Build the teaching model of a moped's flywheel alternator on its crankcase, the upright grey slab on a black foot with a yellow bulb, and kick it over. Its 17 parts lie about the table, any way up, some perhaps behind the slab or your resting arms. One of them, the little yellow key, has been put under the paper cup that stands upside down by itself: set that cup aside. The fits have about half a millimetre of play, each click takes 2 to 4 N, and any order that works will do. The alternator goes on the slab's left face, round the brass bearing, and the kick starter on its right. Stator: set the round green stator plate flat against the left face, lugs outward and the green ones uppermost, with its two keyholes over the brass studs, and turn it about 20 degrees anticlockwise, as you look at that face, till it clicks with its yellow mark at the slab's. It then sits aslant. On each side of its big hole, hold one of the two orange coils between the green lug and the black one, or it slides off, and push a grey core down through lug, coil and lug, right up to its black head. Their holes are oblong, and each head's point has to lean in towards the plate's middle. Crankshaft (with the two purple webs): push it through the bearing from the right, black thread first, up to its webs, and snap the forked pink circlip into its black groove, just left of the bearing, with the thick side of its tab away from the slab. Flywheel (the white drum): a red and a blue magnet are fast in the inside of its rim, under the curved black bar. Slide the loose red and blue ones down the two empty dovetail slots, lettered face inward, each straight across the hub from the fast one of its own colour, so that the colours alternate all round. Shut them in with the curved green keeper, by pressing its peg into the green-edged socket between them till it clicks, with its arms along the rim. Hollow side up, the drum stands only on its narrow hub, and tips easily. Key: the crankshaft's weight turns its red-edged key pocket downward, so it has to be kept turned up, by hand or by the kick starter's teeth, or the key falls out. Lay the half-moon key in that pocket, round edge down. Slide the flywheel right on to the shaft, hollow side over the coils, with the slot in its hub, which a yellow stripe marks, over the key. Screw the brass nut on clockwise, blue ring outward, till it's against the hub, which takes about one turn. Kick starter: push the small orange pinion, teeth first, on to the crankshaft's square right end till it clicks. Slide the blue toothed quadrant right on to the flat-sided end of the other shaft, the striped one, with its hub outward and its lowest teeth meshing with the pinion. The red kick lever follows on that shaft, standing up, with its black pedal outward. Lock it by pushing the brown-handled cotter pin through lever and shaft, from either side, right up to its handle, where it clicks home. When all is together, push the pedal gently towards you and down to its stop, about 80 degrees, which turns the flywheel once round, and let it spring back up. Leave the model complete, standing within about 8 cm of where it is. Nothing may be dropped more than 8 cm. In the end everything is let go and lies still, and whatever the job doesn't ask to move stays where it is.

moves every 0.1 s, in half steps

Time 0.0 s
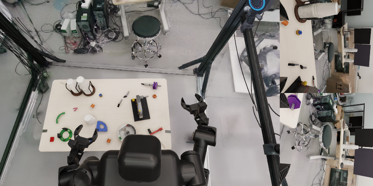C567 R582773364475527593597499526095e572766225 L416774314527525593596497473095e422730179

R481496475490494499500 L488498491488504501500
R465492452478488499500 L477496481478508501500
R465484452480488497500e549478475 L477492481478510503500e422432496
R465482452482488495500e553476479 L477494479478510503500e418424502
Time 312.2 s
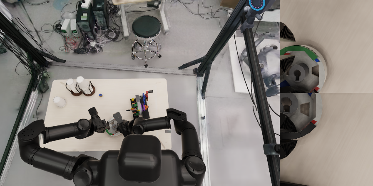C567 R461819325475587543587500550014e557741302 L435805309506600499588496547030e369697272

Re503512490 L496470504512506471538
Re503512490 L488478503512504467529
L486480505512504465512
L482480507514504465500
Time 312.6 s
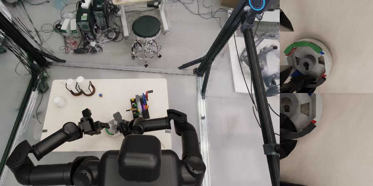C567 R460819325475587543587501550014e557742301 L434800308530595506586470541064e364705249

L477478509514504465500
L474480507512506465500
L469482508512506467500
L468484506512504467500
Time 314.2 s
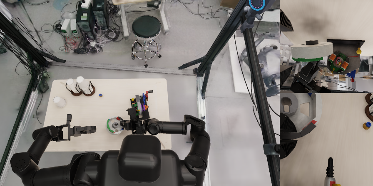C567 R464808323443576531582548533014e582746290 L422792308594530514529405508064e366715245

R513480491484512535490 L498502504
R515484489484512535490
R515484489484512535490
R517486489484512535490 L500498500500500498500
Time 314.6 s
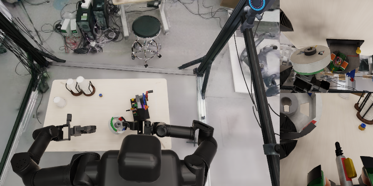C567 R468806320428564528569569520014e592746282 L422792309594530515529405508064e366716245

R515488489484512535490 L504496500
R517492489484510535490 L528486504504500492500
R517494489484510535490 L552478507507500486500
R516498495486510529490 L568482510507502484500
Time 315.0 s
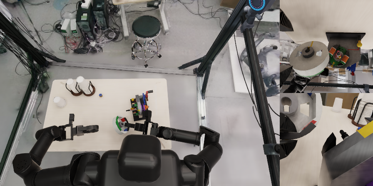C567 R471805318417548527551586506014e598747274 L429790309596523515523403505064e367719244

R512500497489510525490 L573486512507502486500
R508498498489508523490 L575488514507500486500
R506498500493506514490e506498496 L546490509504500492500
R504498500495506514490 L546496509504500492500
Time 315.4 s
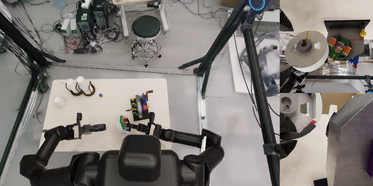C567 R473805317412539529540592498014e600747270 L441788311598516516516401502064e370727243

R502494498493506522490 L559500513507500490500
R506502496491506522490 L572502510505500488500
R506502498493504514490 L548500509504500492500
R502500500495504514490 L538502508504500492500
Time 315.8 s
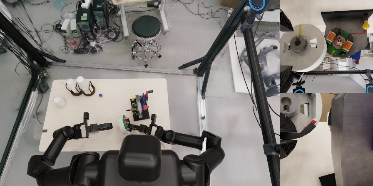C567 R474806316409530530528596492014e600748268 L452789313598509516509400499064e374735243

R500496502495504516490 L536508508504500492500
R500500500493504514490 L536510506505500490500
R498496502495504512490 L528510508504500492500
R498494502497504510490 L522508505502500494500
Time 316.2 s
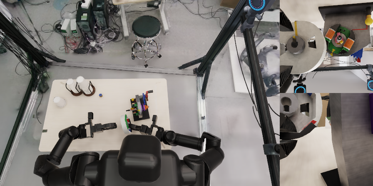C567 R475807316408524532521597487014e600749267 L458791314599503516504400496064e378740244

R496494502498502508490 L516504505
R496494502498502508490 L514504505502500496500
R496492502500502508490 L512506505
R498498500495504518490 L508504502
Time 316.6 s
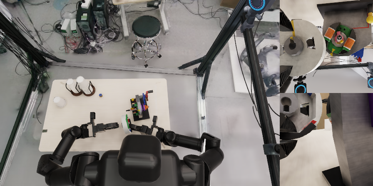C567 R475807316407519533515598485014e599750266 L461792314599501516501400495064e380743244

R498502500488508527490
R500508502489508521490
R498502502495504510490
R498494504
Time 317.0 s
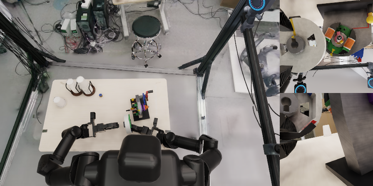C567 R476809315407512535504598479014e597752265 L461792314599501516501400495064e380743244

R496490504
R496490504
R496490504
R496490504
R496490504
R496492502
R498496502
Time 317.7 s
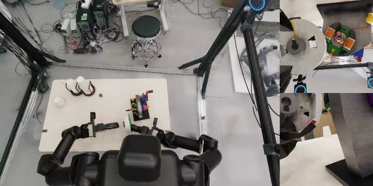C567 R475808315407511535503598479014e597752265 L461792315599501516501400495064e380743244

hold
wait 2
L506500500
L512502503
L516500503
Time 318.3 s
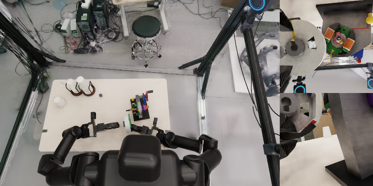C567 R475808316407510535503598479014e597752265 L462792315599501516502400495064e381744244

L516500501
L516500499498500498500
L518500499
L516500501
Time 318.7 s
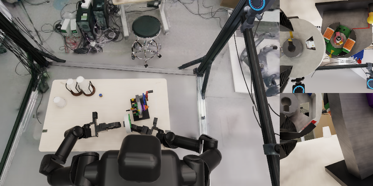C567 R475808316407510535503598479014e597752265 L465792315599500517501400496064e382745244

L514500501
L516500501
L518500499
L518498499
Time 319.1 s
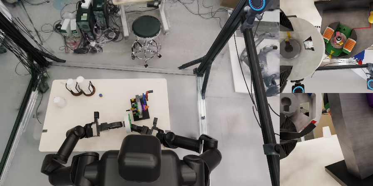C567 R475808316407510535503598479014e597752265 L468793316599501516501400496064e383747245

L512498499
L512498501
L514500501
L514498499
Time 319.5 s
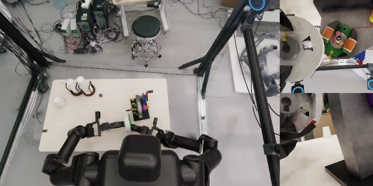C567 R475808316407510535503598479014e597752265 L470793316599500516501400496064e384748245

L512498499
L506498500500502500460
L504498498500502498460
L502500498500502500460
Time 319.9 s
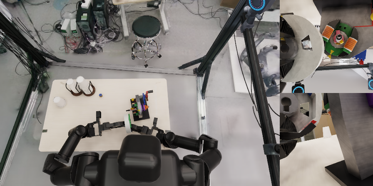C567 R475808316407510535503598479014e597752265 L471792316599500516501400495042e385748245

L502500498498500500460
L502500498498500500460
L502500496500500500460
hold
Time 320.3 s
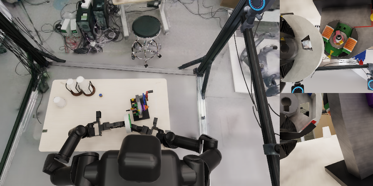C567 R475808316407510536503598479014e597752265 L471793317599500516501400496042e385748245

hold
hold
hold
R500500498500500500516
R500500498500500500516
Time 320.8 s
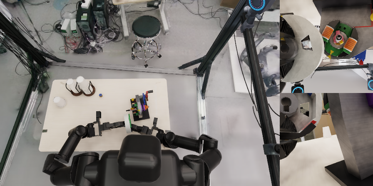C567 R475808316407510535503598479019e597752265 L471793316599501516502400496042e385748245

R500500500500500500514
R502502500500500498506
R502504500 L500496504
R502504500 L500496504
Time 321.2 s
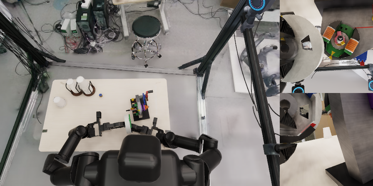C567 R475807316407510535503598480029e597752265 L471793316599501516501400496042e385748245

R504506500 L498498502
R504506498
R504506498
R504506500
R518506495
R533504488
R551498483500498494500
R557492477503496490500
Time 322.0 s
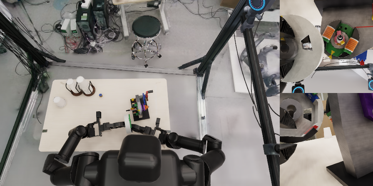C567 R481805314407511535505598481029e602748264 L471793316599500516501400496042e385748245

R561480483509494480500
R561466487513492475500
R538472496509494484500
R532468502509494482500
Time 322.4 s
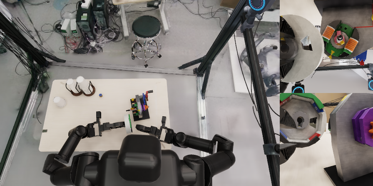C567 R491800312407521531519598489029e612738262 L471793316599501516501400496042e385748245

R538458500511492475500 L500500502502498502490
R534460506511494481500 L500498502
R528456510511494481500 L498496500510494505490
R531452512511492475500 L494494500516488509490
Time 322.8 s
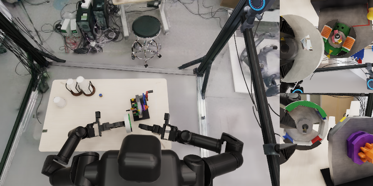C567 R497791313410534528535594498029e618729261 L471792317598503520504401491042e384747242

R527452516511494481500 L494496498512490509490
R521452519511492479500 L494494496515488513490
R523450521514490471500 L492492502523482517490
R515458523513494481500 L496494496515488511490
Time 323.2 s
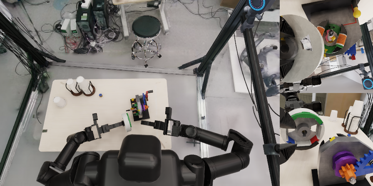C567 R501781317415545527549587509029e622720262 L469792317595509530515403480042e382743233

R509468521511494481500 L496494496515490511490
R511472523512490473500 L492494504523486517490
R500468536520490469500 L492490504525482521490
R492484536520490469500e483494551 L494492502525482521490
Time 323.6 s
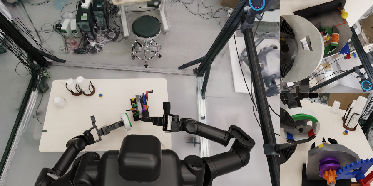C567 R502776322424559527564574521029e621718267 L467791318589516542531411467042e382740225

R477508527516488469500e471510562 L496490504527484523490
R472528529516488467500 L494492506527486523490
R481524513509492480500 L493488510527488523490
R498510504 L493492512527488525490
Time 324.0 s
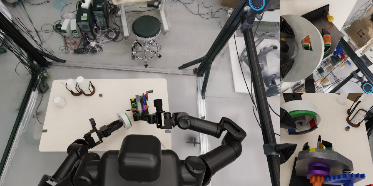C567 R497778326432568528573560532029e615720277 L465790320581522554550426455042e383739217

R508508502 L493490512527490525490
R506508502 L493492510527492525490
R506508500 L493492512527494525490
R506508500 L493492514527496525490
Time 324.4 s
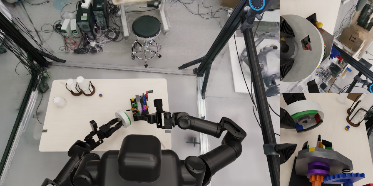C567 R497778326432568528573560532029e615720277 L463790322573527562565447446042e385738213

R506508500 L493492514527498527490
R506508498 L493494516527498527490
R506508498 L495494516527500527490
R506508500 L495494516527502527490
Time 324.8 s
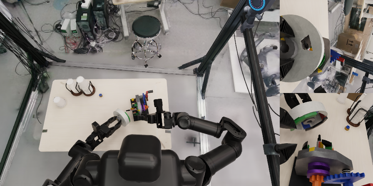C567 R497778326432568528573560532029e615720277 L461790325567530568574473438042e385738212

R506508500 L495492518527506525490
R506508498 L495494518527508525490
R506508498 L493498518527508527490
R506508500 L493496518527508525490
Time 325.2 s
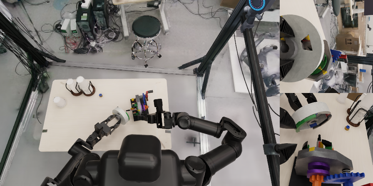C567 R497778326432568528573560532029e615720277 L459790328566530569573500431042e384738215

R504508500 L493496518529512526490
R504508498 L493498518529514524490
R504508498 L493500518529516522490
R506508500 L495500518527516521490
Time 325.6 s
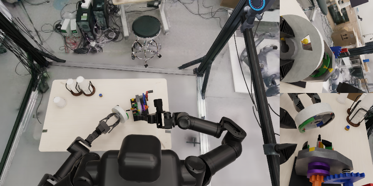C567 R497778326432568528573560532029e615720277 L458791331568528568563526426042e383739219

R506508500 L495500520529518522490
R506506500 L495498518529520520490
R504506498 L495500518529520518490
R504508500 L495502518529520516490
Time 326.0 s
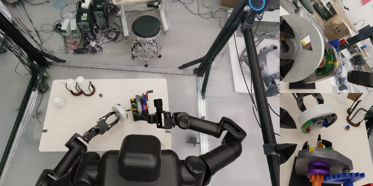C567 R497778326432568528573560532029e615720277 L457791333574526562546548426042e382741226

R506508500 L495502518529520514490
R504506500 L495504518529522512490
R504506498 L497504518532524510490
R504506498 L497502520532522508490
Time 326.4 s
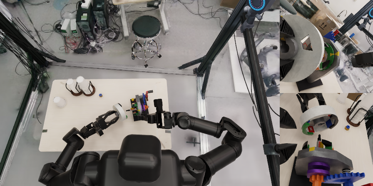C567 R497778326432568528574560532029e615720277 L457793335582520554528567431042e384746235

R506506500 L499502520530522506490
R506508500 L499502518530524506490
R506508500 L499502518532524504490
R506506500 L501502518532524500490
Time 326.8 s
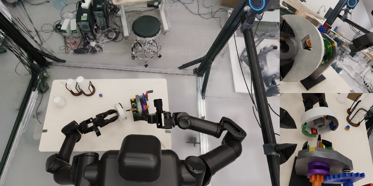C567 R497778326432568528573560532029e615720277 L457795336590514541513581443042e389751249

R506506500 L503502518530522498490
R506508500 L503500520530522498490
R506508500 L503498520532522496490
R506506500 L505494524532522494490
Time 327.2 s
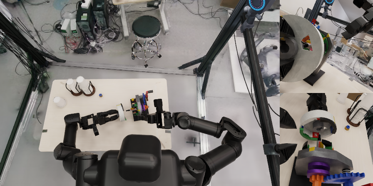C567 R497778326432568528574560532029e615720277 L458799338596507528505591459042e396753267

R504506498 L511492521531522492490e509462591
R504506498 L515494513530524494490e508460583
R506508500 L510500505522520497490e505470556
R506508500 L512500501510512501490e504484530
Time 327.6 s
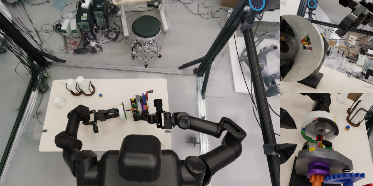C567 R497778326432568528573560532029e615720277 L460799340599501517504596473042e398748279

R506508500 L514498503
R506506500 L514496503502502498490
R506506500 L516496505
R504506498 L516494505504502496490
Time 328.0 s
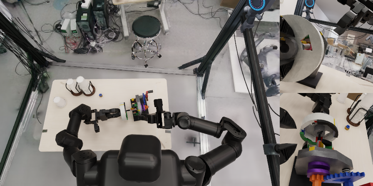C567 R497778326433568528574559532029e615720277 L462799340599501515503597475042e399748281

R504506498 L508494502
R504506498 L504494502
R504506498 L502494502
R502504498 L502494502
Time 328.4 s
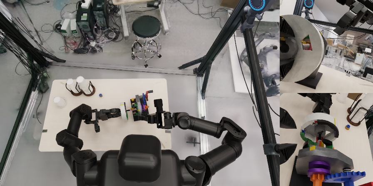C567 R498779326433568528574559532029e616720277 L463799340599501515503597475042e399748281

R502502500 L502494502
L502496502
L502496502
L504494502
L504494502
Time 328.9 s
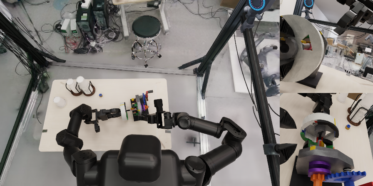C567 R498779326433569528574559532029e616720277 L463799340599501515503597475042e399748281

L502492502
L502494502
L502494502
L502494502
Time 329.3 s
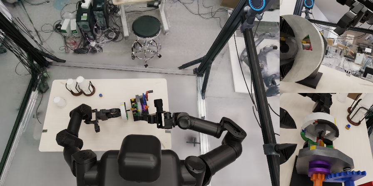C567 R498779326433569528574559532029e616720277 L463799340599501515503597475042e399748281

L504494502
L504494502
L502494502
L502492502
L502494502
L502494502
L502494502
L502494502
L502494502
L502494502
L502494502
L502494502
L506492502
L510492501
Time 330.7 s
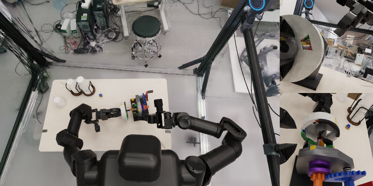C567 R498779326433569528574559532029e616720277 L463798341599500515504597476042e399748281

L510496499
L506500498
L506500500
L506500500
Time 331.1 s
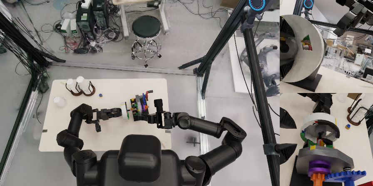C567 R498779326433569528574559532029e616720277 L465798340599500515504597476042e399749281

L506498500e496492506
L506498500e494490508
L504504498
L506504498
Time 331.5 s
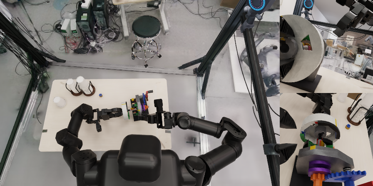C567 R498779326433569528574559532029e616720277 L466798341599500515504597476042e399748281

L510500503
L514500503
L510498503
L510498501
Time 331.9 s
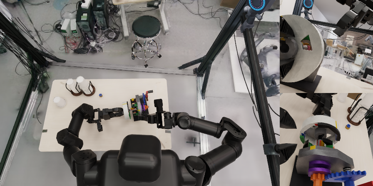C567 R498779326433569528574559532029e616720277 L468798341599500515504597476042e399748282

L514500501
L514500501e500496506
L512500501e500494508
L510502501
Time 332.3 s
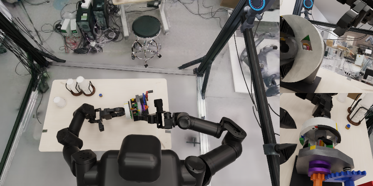C567 R498779326433569528574559532029e616720277 L470798341599500515504597476042e399748282

L510500501
L508498500
L506498500
L506500500
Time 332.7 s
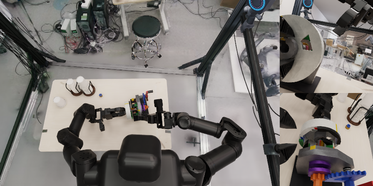C567 R498779326433569528574559532029e616720277 L471798342599500515504597476042e399748282

L506500500
L506500500
L508500502
L508500500
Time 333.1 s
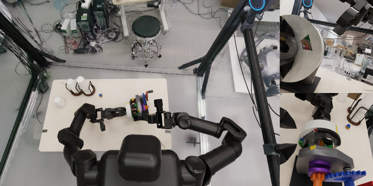C567 R498779326433569528574559532029e616720277 L473798342599500515504597476042e400748282

L508498500
L506498502e498492508
L506498502e498492508
L504500500
